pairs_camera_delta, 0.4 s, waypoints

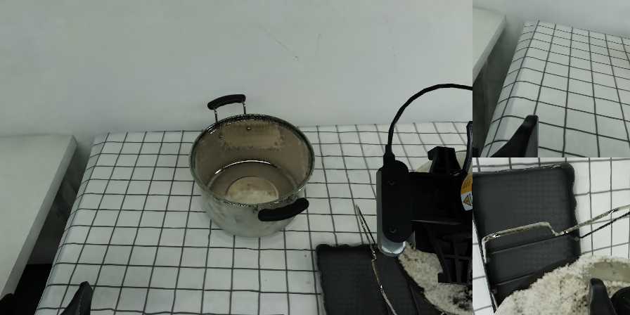R 221 81 427, -4 32 95, 12 -94 33, 35. L -243 181 430, 0 -50 87, 98 -18 -11, 100. Camera 572, -4 -68 -73

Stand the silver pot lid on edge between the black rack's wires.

R: position x=+7 y=+36 z=+41 rotation rx=-4.4 ry=+3.9 rz=-1.8 grip=-35 | L: position x=+0 y=+0 z=+0
